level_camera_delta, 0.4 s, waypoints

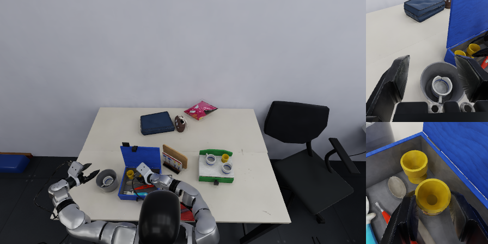R -223 959 444, -69 57 44, 54 0 84, 38. L -425 827 417, 49 37 79, 85 0 -53, 57. Camera 1008, 1 75 66, 100 -1 0

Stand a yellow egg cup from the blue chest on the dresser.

R605422456497510511487 L500500500500500500499
